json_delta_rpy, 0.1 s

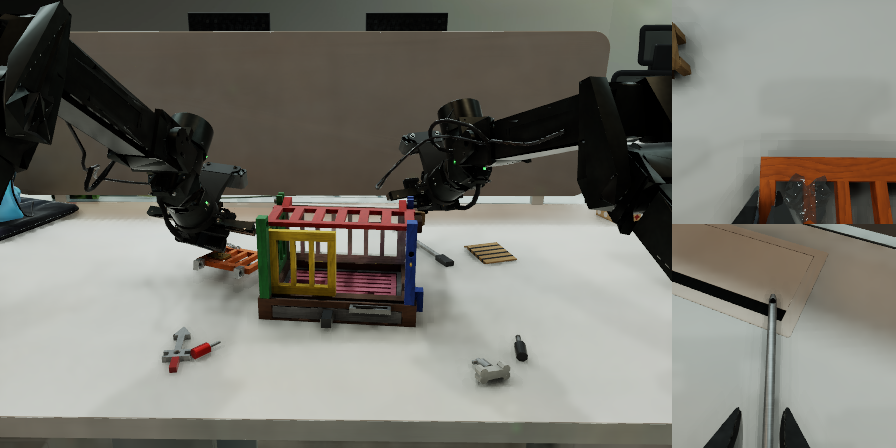R 681 -122 63, 75 30 -59, 38 -93 1, 21. L 585 194 29, 60 -16 -78, -33 -94 -6, 8. Camera -228 17 343, 95 0 -32, 0 -100 0

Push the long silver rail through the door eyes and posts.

{"left": {"position": {"x": -20.3, "y": 6.2, "z": 9.7}, "rotation": {"roll": 2.7, "pitch": -0.5, "yaw": -2.7}, "grip": 0.00}}
